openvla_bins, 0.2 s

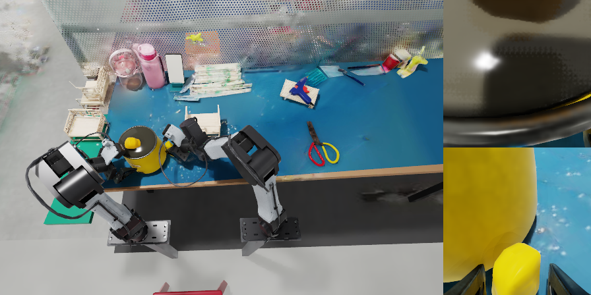R -202 -2 1016, -75 4 66, 37 -80 47, 48. L -358 48 962, 63 -12 77, 59 72 -37, 98. Camera 940, 2 -47 -88

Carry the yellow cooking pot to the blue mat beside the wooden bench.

128 128 128 128 128 128 127 128 128 126 128 128 128 255
